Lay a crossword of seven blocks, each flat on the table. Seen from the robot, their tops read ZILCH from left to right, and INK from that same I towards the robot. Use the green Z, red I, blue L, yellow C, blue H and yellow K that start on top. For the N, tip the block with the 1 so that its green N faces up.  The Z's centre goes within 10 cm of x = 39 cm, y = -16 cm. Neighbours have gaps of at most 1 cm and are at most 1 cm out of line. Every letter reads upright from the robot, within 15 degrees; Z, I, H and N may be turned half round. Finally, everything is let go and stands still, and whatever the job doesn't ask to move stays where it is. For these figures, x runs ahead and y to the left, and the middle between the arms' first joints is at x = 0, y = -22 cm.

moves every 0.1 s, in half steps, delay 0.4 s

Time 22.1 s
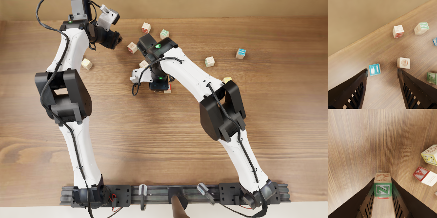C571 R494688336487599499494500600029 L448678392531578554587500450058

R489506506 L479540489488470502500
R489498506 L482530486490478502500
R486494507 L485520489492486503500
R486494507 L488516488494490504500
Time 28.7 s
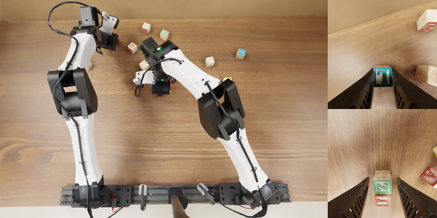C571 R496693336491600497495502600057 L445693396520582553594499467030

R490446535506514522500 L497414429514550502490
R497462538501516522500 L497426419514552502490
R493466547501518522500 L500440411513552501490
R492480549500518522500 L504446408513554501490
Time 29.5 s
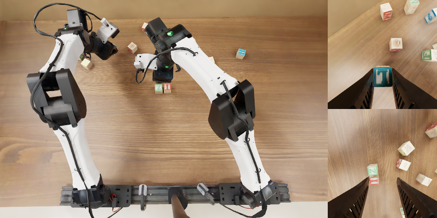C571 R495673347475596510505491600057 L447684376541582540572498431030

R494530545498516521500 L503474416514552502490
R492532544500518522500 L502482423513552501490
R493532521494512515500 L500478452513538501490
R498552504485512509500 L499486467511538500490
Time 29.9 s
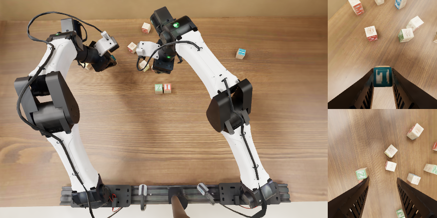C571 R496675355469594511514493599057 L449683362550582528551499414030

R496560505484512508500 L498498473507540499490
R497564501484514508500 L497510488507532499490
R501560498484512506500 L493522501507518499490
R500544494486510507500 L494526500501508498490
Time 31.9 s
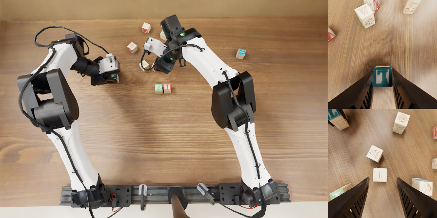C571 R495686363456588518535499594057 L450692349557582508517497401030

hold
hold
L500500500500500500528
L500500500500500500528
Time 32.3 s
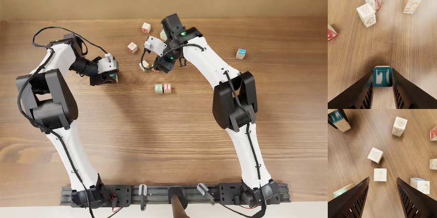C571 R494685363455588518535499594057 L449692350558581508518497402030

L500500500500500500517
hold
hold
hold
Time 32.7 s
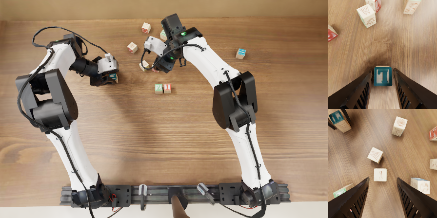C571 R494685363455588518535499594057 L449692350558581508518498402057

L500478500502500501500
L500456500506500500500
L499454502505492515500
L497450503501484529500
L496448498497476542500
L497452497493472547500
R496506498 L499460491488470549500
R495512496498500499500 L493468491485466550500
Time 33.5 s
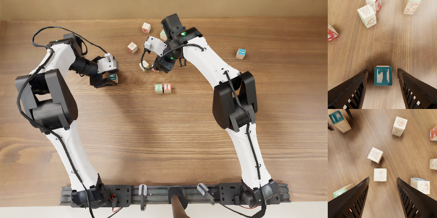C571 R494685363455588518535499594057 L448689350553584511522500402057

R492516492 L487478490483464551500
R490520492 L485480489483464551500
R490528494494502498500 L482476497485464552500
R487532495495502496500 L482474507486466553500
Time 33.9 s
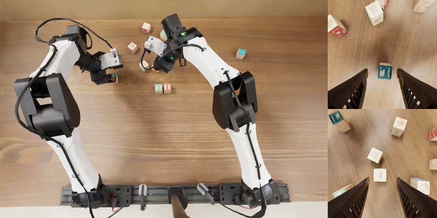C571 R494685363455587518535499594057 L449686351535593512531501405057

R487530495495502496500 L484480508492474540500
R484536496495500496500 L485496505494444526500
R486542498495500496500 L486502498494420515500
R485546500495500496500 L490498498494406508500
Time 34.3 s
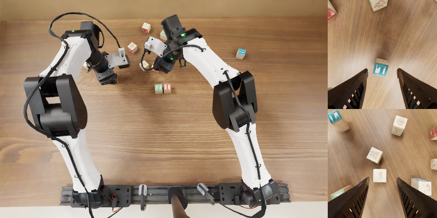C571 R494686363455587518536499593057 L448684349512599505544499410057

R486554498493500495500 L494496500496382505500
R486558496492502492500 L496496500497362501500
R486558496492500492500 L497494501497346501500
R486556496494500493500 L498496499496338498500
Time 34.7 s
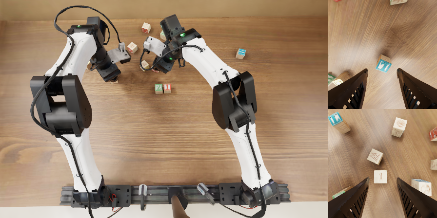C571 R493685363454587519537499593057 L447684350503600503568500427057

R489550495493500495500 L498494499497380501500
R491548496493500495500 L499496497498424504500
R491544496495500496500 L499496497498462506500
R492544494493500495500 L499496497500480506500
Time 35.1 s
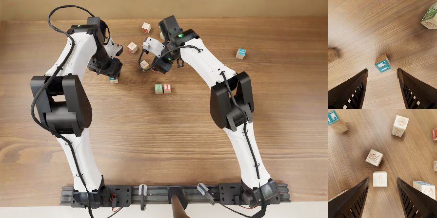C571 R492688363455588518537500593057 L447684349503600503599497486057

R492544494493500495500 L499496497500490506500
R492544494493500495500 L500496496499494508500
R495540491493500495500 L497496497500496506500
R499526493 L497496497500500506500
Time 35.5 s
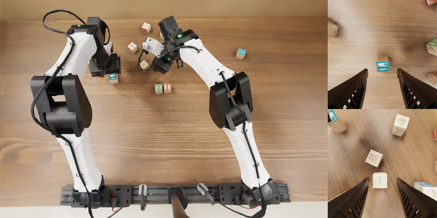C571 R492688364455588518537500593057 L447684349503600503599496516057

R500508500 L501496498
R500498504 L501496498
R501498503 L500496500
L500496500
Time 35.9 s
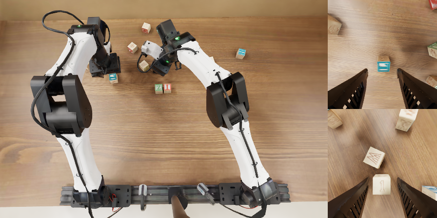C571 R491694362457589515537502593057 L446684349501600503598498520057

R503504499 L500496500
R503504499 L500496500
R503504499 L500496500
R503504499 L500496500
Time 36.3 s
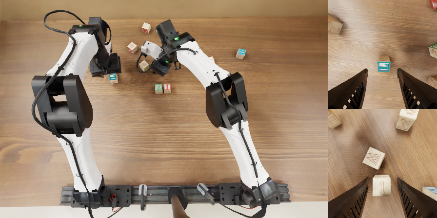C571 R491693363457589516537501593057 L446684349500600503598500519057

L500496500
R501504498 L500496500
L500496500
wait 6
R501502498500500500464
R501502498500500500464
R501502498500500500483
R501502498500500500492
R501502498500500500492
R501502498500500500492
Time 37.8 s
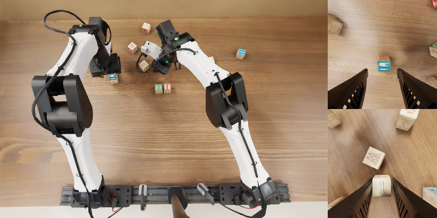C571 R491694363457589516537501593030 L446684349500600503598500519057

R501470498504500502490
R503438499506500502490
R501412498509500504490
R499382502514500508490
R510376487518500510490
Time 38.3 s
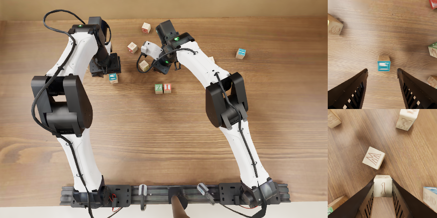C571 R491694363457589516537501593030 L446684349500600503598499519057

R525380467518500510490
R536402450516500509490
R542422442512500507490
R540438445510498506490
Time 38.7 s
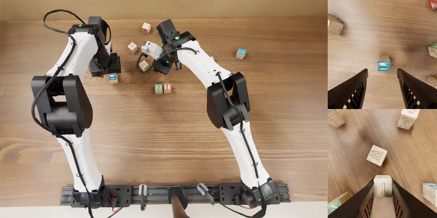C571 R492689360457589516537502593030 L446684349500600503598499519057

R542444446510498506490
R544444447512500507490
R549444445511500509490
R534444465511498509490
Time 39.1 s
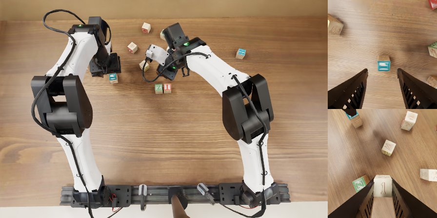C571 R499683347456588518537500593030 L446684349500600503598499519057

R534446465511498509490
R538452457513496510490
R546454443511496509490
R531450463512496507490
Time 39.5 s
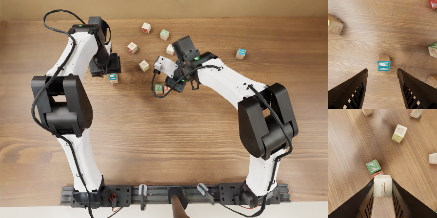C571 R506681337456588519538499592030 L446684349500600503598500519057

R531452463514496508490
R534458456513498510490
R544460441511498509490
R531458463511498509490
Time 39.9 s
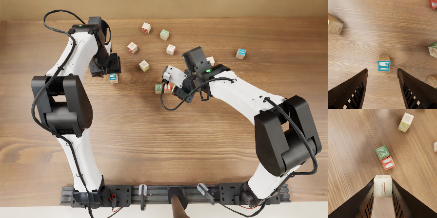C571 R513680328456588519538499592030 L446684349500600503598500519057

R528460464513496510490
R534466456513496510490
R544468441511496509490
R529464462514496508490
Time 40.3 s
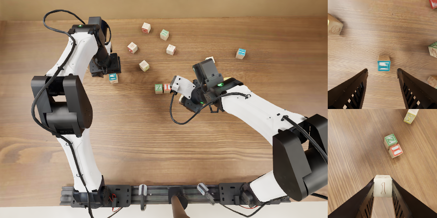C571 R519679319455587521538498592030 L446684349500600503598500519057

R526468463512496507490
R533474453510496506490
R543478440508496506490
R530476459508496506490
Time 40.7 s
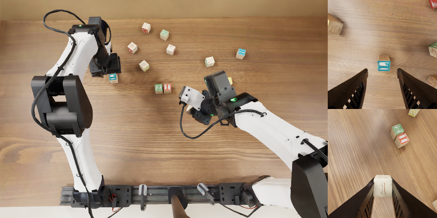C571 R526678309454586523539497592029 L446684349500600503598500519057

R525488461508496506490
R530504454505496504490
R534508449503496503490
R524518463499496502490
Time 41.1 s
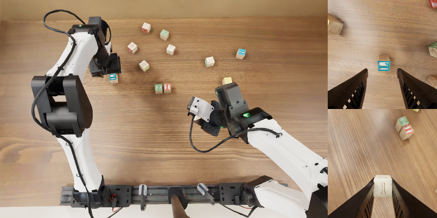C571 R533678299453585524539495592029 L446684349500600503598500519057

R514524478498494499490
R508524486
R503524497498496499490
R502524501
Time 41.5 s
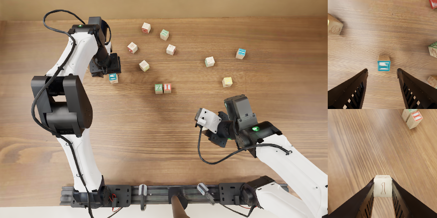C571 R538682292454586522539497592029 L446684349500600503598500519057

R500522504498498499490
R501516503
R500512504500498500490
R500510504500498500490
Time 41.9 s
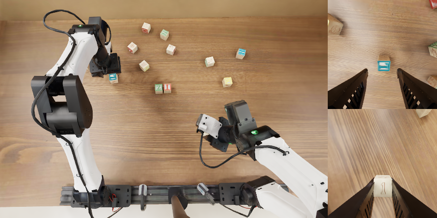C571 R539687290456588519538499593029 L446684349500600503598500519057

R500510506
R500510506
R500508504503498499490
R500504504
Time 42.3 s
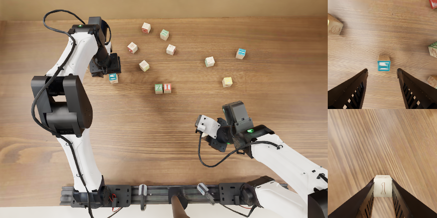C571 R539691289457589516538502593029 L446684349500600503598500519057

R500498506
R500496506
R500496506
R500496506
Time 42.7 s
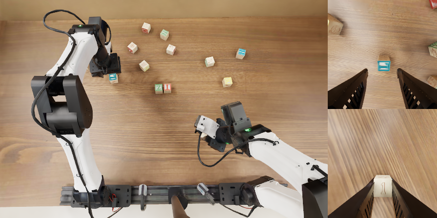C571 R539693289457589515538503593029 L446684349500600503598500519057

R500496506
R500496504
R500496504
R499496502
R499496502
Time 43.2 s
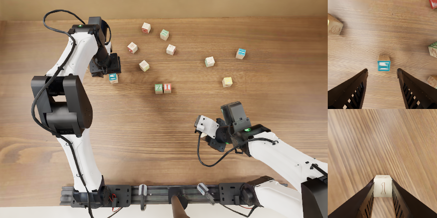C571 R539693289457589516538502593029 L446684349500600503598500519057

R499496502
R499496502
R499496502
R499496502
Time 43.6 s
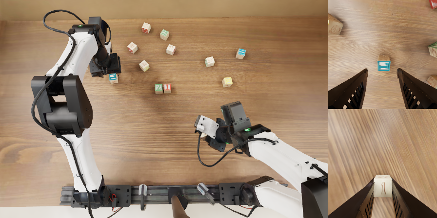C571 R539693290457589516537501593029 L446684349500600503598500519057

R499496502
R499496502
hold
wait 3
R500500500500500500529
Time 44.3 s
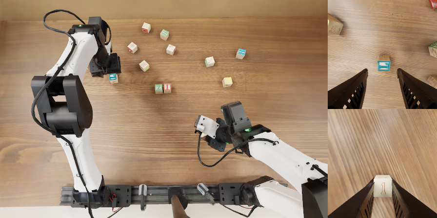C571 R539693290457589516537501593029 L446684349500600503598500519057

R500500500500500500529
R500500500500500500517
hold
hold
hold
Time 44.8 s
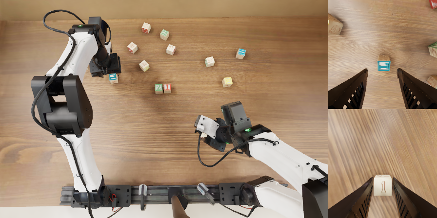C571 R539693290457589516537501593057 L446684349500600503598500519057

R499478502503500503500
R499456502507500505500
R498454506496506500500
R496464514483512493500
R496470520474518489500
R498478521469520485500
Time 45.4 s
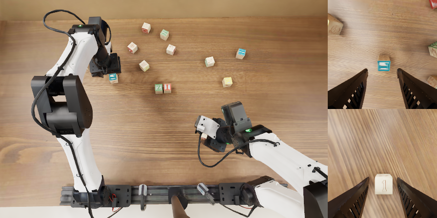C571 R540690288457589516537501593057 L446684349500600503598500519057

R499482519468520484500
R499482523469518485500
R502488527467516486500
R503494529469514487500
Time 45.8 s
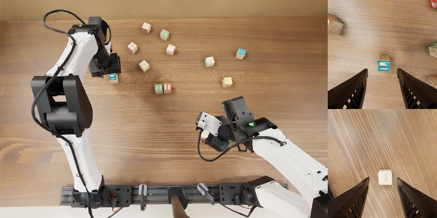C571 R540686288463593506542511590057 L446684349500600503598500519057

R502498527478510491500
R507504525476512490500
R509506521468512489500
R507510520462512488500
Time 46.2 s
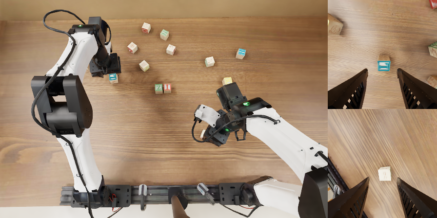C571 R540683290470595489549525583057 L446684349500600503598500519057

R503512519459510489500
R501510518460508492500
R498510514459508494500
R496508514464548478500
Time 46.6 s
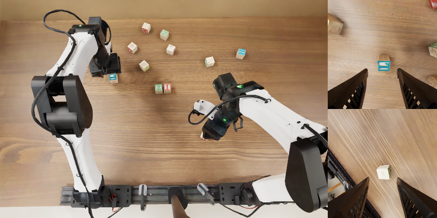C571 R542683291475593473554536576057 L446684349500600503598500519057

R494508515468586458500
R495504511468618441500
R496504509464634431500
R497504507461642427500
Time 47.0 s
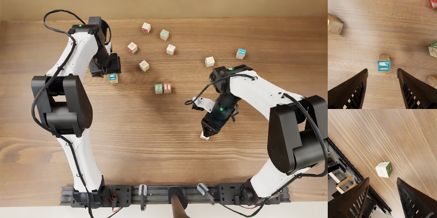C571 R542684292479586454561548563057 L446684349500600503598500519057

R497504507460646425500
R497504507469608444500
R497504507480568465500
R497504507488536482500
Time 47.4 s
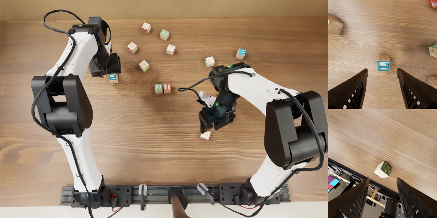C571 R542684292479586454595529511057 L446684349500600503598500519057

R497504507493520491500
R497504507495512496500
R499504508494508498500
R500504506
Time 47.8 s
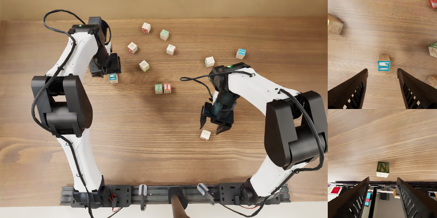C571 R542684292479586454594506467057 L446684349500600503598500519057

R501504503
hold
hold
hold
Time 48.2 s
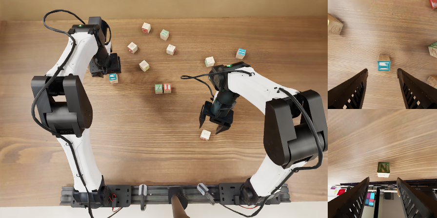C571 R541685293478585453593504463057 L446684349500600503598500519057

R497514492498498499500
R495526485496498498500
R493532480495496496500
R497532471493496495500
R496530468491496496500
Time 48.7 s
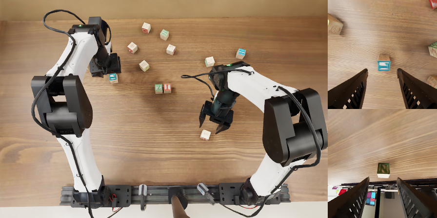C571 R541685293478585452593503463057 L446684349500600503598500519057

R496526468493496497500
R496522472493496497500
R495520472494496498500
R495522472494496498500
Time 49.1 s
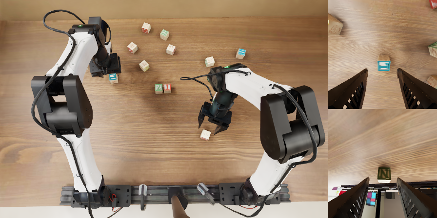C571 R541689293478585452593502462057 L446684349500600503598500519057

R495522470494496498500
R496518472494496498500
R497512475496496498500
R497510477
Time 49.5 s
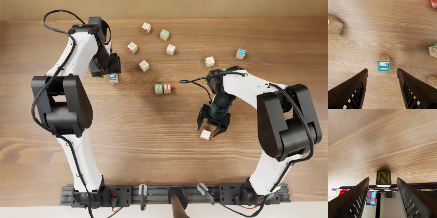C571 R541691292479585451593501462057 L446684349500600503598500519057

R496508479
R498506480
R497506481
R498504484
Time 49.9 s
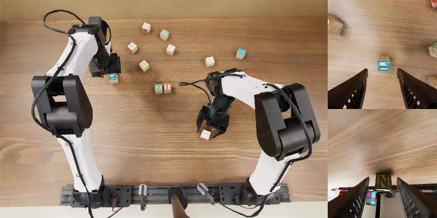C571 R541693291479584450593501462057 L446684349500600503598500519057

R499502493
hold
hold
hold
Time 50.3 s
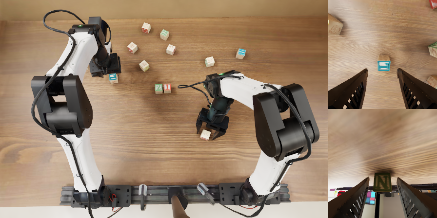C571 R540694289480584449593500464057 L446684349500600503598500519057

R500498500500500500464
R500498500500500500464
R500498500500500500483
R500498500500500500493
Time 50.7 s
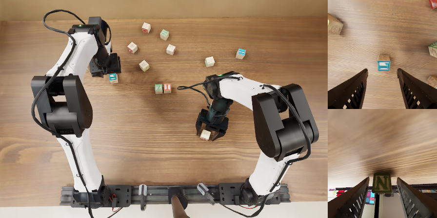C571 R540694288480584449593500464057 L446684349500600503598500519057

R500498500500500500493
R499498502500500500493
R499466502506500502490
R499436502509500504490
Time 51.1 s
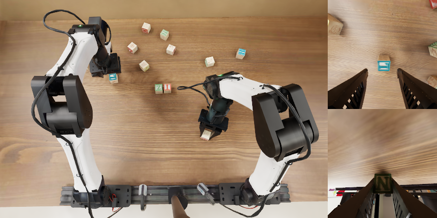C571 R540694288480584449593500464029 L446684349500600503598500519057

R495430511527496503490
R491442520544494499490
R488458523548492494490
R488468523547492487490
R484476532547494485490
R481478540546496483490
